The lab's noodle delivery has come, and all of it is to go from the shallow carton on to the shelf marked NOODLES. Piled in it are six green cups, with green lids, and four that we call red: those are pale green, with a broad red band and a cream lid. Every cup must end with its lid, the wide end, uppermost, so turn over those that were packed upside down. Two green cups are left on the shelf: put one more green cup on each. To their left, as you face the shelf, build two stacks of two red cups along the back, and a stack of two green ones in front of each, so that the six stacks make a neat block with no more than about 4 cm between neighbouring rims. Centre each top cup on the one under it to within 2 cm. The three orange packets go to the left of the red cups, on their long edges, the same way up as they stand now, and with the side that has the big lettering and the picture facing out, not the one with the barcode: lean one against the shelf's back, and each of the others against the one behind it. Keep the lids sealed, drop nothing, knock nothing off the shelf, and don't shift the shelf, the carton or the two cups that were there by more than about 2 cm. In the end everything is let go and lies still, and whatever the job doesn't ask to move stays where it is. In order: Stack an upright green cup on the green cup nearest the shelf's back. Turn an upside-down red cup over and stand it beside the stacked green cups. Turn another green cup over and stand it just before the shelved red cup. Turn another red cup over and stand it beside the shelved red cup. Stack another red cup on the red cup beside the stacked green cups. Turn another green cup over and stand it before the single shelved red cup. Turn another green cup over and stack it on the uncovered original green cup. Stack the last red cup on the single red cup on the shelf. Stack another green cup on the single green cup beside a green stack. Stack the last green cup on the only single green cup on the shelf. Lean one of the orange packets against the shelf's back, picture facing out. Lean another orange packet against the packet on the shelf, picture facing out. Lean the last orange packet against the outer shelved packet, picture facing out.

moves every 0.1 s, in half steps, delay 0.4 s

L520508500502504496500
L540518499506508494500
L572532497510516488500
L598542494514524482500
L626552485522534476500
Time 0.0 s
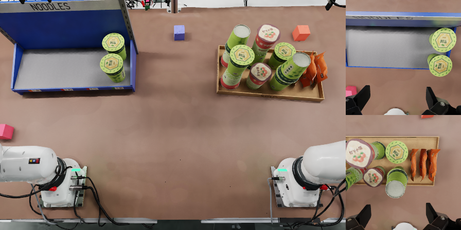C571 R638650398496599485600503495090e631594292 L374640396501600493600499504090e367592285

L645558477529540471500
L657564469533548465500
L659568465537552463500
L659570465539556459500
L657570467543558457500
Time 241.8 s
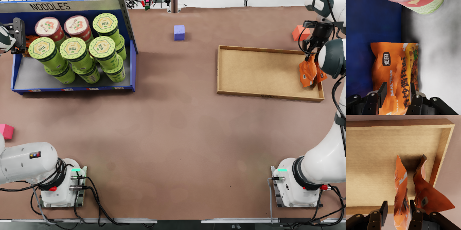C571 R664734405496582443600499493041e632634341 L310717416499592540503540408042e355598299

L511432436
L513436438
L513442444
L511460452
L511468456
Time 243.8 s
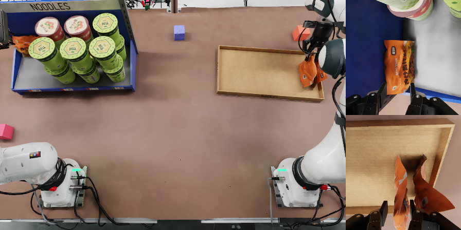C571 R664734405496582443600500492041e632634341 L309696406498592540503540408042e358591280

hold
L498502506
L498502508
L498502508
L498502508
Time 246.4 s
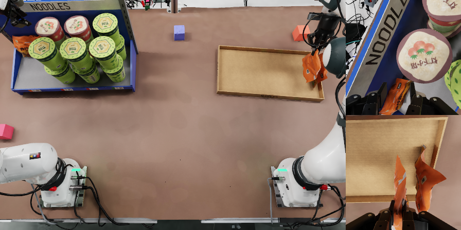C571 R662720406494582443600501491015e632630339 L340673414507594533549526417042e363590276

R323460466 L642454521479436476500
R315464464 L646466519476434478500
R313468464 L648474517476434480500
R313476464500512506490 L650482511476432484500
R313482464500524506490 L652488507476432486500
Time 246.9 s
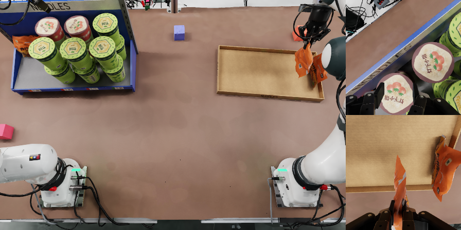C571 R643709405497582443600499492015e626624334 L366660416511596526581506442050e366591278

R315488466500542506490 L654494501476430488500
R317492468500556506490 L654498497476430490500
R317496472502568506490 L654504493478430492500
R317498472502576504490 L654506491478432494500
R315498470502582504490 L652512487480432496500
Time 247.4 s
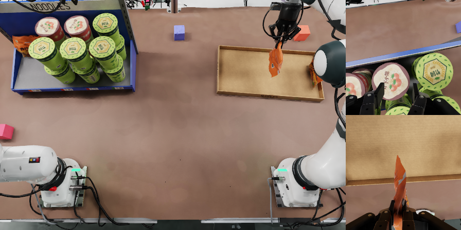C571 R606704401495582443599497488015e615618328 L394656417512598517599490487050e369593286

R315496468500586504490e498434420 L652516483482432498500
R315494464500590504490e500432412 L651524477484434500500
R317494462500594506490 L649530469484436502500
R321494462500594506490 L643538461486438502500
R325494462500594504490 L639546455488438504500
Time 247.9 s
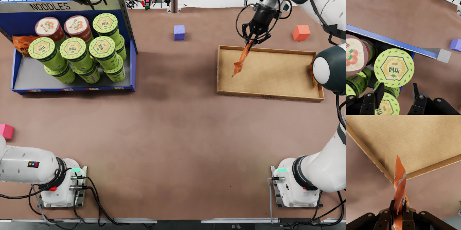C571 R570704399471583452585498447015e610613321 L422658414510599509592487537050e374596295

R327496462500594504490 L629554447490442504500
R329496466498592504490 L621560440490446504500
R337498469498586504490 L609558442492454504500
R344498475498580504490 L599554448496460504500
R364500483498568504490 L583550458498468502500
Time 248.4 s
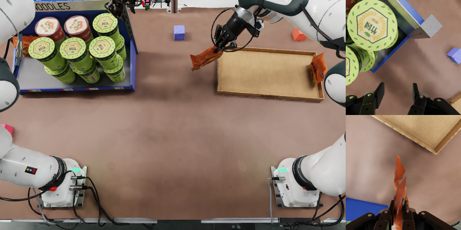C571 R532703397449583477541500409015e607604308 L449666407505600503566494575050e383601303

R380502492500558504490 L573546465500472502500
R402506504500546502490 L555546475500480500500
R418514514500538500490 L540548483500484500500
R432518523502530498490 L526548489500492500500
R441516527504524498490 L514546492
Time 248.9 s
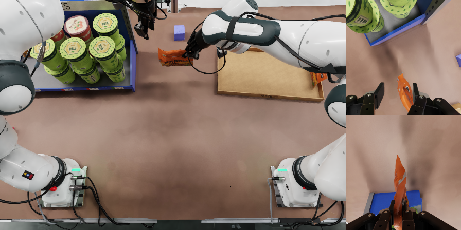C571 R501702391444583503495500400015e600602299 L466677397501600500542500591050e390604305

R463516531504516498490 L508532492
R481514530504510496490 L504516492
R495512532504506496490 L504504492
R501510530506504496490 L504498490
R501508526506504496490 L504498490
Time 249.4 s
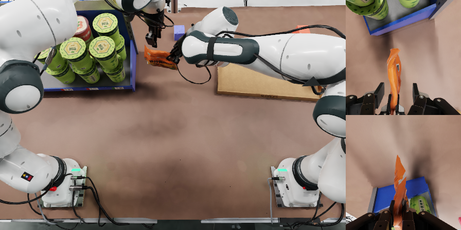C571 R484701387444582514472497404015e593604297 L473686394499600499531502595050e393607307

R502510522506502496490 L504498490
R500510520 L502498490
R498508514 L498498490
R496506508 L496496492
R498502504 L494494494
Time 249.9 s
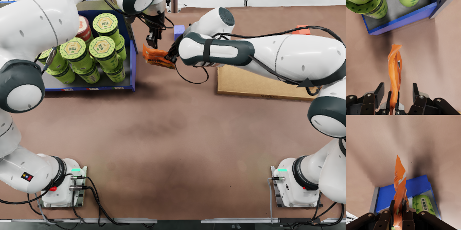C571 R482702389445582516469498405015e591606297 L474689394500600499530501595050e394607308

L496496498
R502496498
R504496498
R504498496 L504504500
R504498496 L504502500
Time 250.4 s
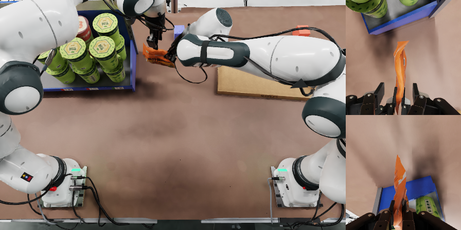C571 R481703391446582518469500405015e589607298 L474688393500600500531500595050e393607306

R502498496 L504502500
R502498496 L504502500
R502498496 L504502500
R502498496 L504502500
R502498496 L504502500
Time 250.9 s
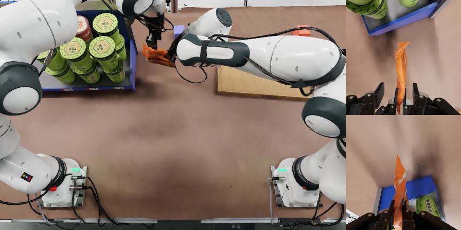C571 R481703391446582518469501405015e589607298 L473688393499600500532500595050e393606306

R502498496 L504502500
R502498496 L504520502
R504498496 L504538504
R502498496 L502554506
R502498496 L502560504
R504498496 L500550504
R504498496 L500540502
R504498496 L500530500502500498500
R504498496 L500524500
R502498496 L498520498
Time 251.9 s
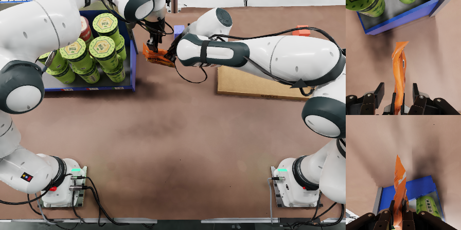C571 R481703391446582518469501405015e589607298 L474695394500600500532500595050e394607307

L496518498
L496518498
L498518500
L498516500
L500512500
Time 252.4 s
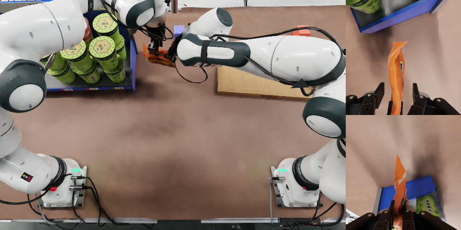C571 R482703391446582518469500405015e589607297 L474701394501600500532500595050e394608308

L500506500
hold
hold
hold
hold
